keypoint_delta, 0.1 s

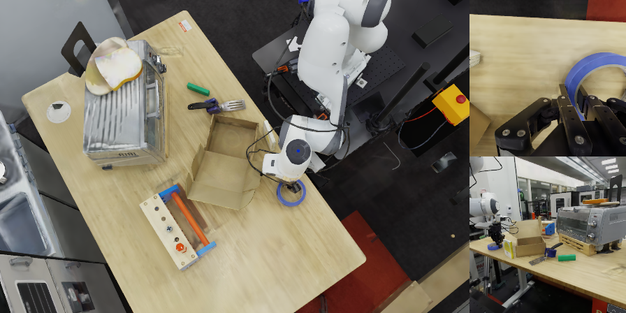R 173 1391 354, 1 100 0, 58 0 -81, 15. Camera 1414, 0 95 31, 100 0 0

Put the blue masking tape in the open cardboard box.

R500466506509501489492501512
